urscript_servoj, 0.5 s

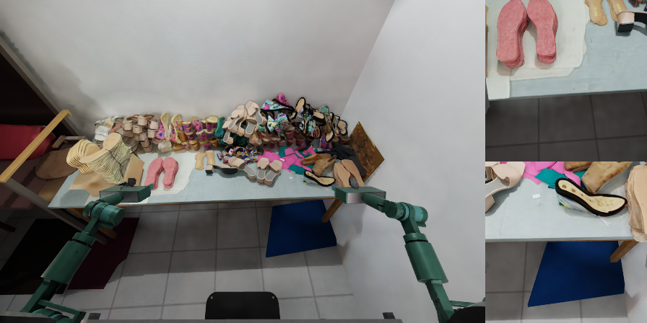R joints -103 78 115 -98 25 46 -12, 547 -461 410, 72 1 -70, 2 -100 1, 80. L joints 79 88 -93 -78 10 44 -17, 552 457 414, 72 -1 -69, -1 -100 1, 80. Torso joints 365. Base. Camera 60 -1 1183, 64 0 -77, 0 -100 0
servoj([-1.7986, 1.3658, 2.0094, -1.7052, 0.4376, 0.7944, -0.2108]) # right
rq_move(0) # right
servoj([1.3726, 1.5436, -1.6247, -1.3602, 0.1669, 0.7663, -0.2938]) # left
rq_move(0) # left
set_torso([0.365])
set_base([0.000, 0.000, 0.0000])

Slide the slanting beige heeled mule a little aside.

set_base([0.025, 0.000, 0.0010])
